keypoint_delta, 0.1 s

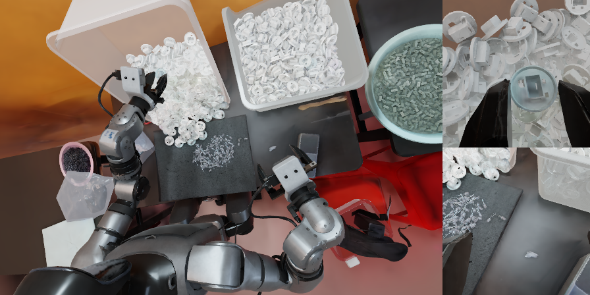R 19 511 -14, -44 61 66, 85 4 53, 80. L -289 526 209, 18 51 84, 98 0 -21, 32. Camera 696, -21 98 2, 98 21 0

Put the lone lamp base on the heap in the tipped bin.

L501503502490502501512502497
